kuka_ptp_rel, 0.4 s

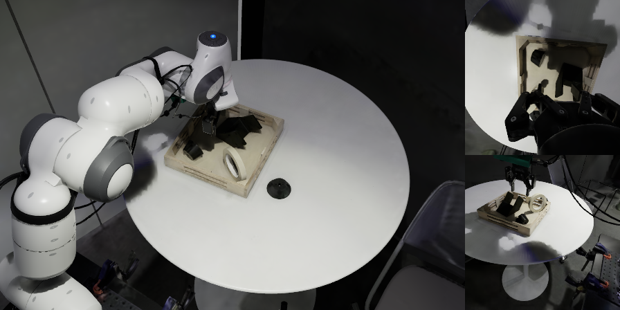R joints -3 19 3 -101 1 124 81, 661 4 138, 7 3 -100, 99 16 7, 72. Camera -121 -517 1220, 52 31 -80, 52 -86 0

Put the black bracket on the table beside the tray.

PTP_REL {A1 -0.04, A2 4.59, A3 -1.16, A4 6.69, A5 0.14, A6 -3.26, A7 4.98}
GRIP(40.3)
